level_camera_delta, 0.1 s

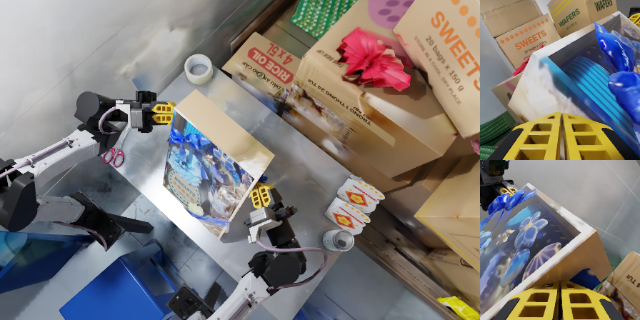R 45 693 125, -41 -11 90, 82 -49 32, 0. L -155 692 305, 98 -14 -12, -4 47 -88, 0. Camera 1011, 0 97 26, 100 0 0

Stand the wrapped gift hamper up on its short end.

R445498466500494495500 L475500429504515503500
